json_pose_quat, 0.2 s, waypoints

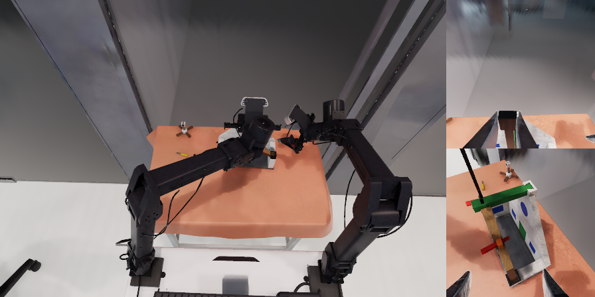R 410 -166 239, 37 70 -61, 88 -47 0, 59. L 417 -41 338, 97 -5 -26, -4 -100 1, 16. Camera -172 36 991, 57 2 -82, 3 -100 0
{"right": {"position": [0.410, -0.166, 0.239], "rotation": [0.227, -0.770, -0.462, -0.378], "gripper": 0.059}, "left": {"position": [0.417, -0.041, 0.338], "rotation": [0.018, 0.793, -0.013, 0.609], "gripper": 0.016}}

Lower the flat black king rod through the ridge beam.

{"right": {"rotation": [0.226, -0.770, -0.462, -0.379], "gripper": 0.060}, "left": {"position": [0.417, -0.041, 0.336], "rotation": [0.019, 0.793, -0.013, 0.609], "gripper": 0.000}}
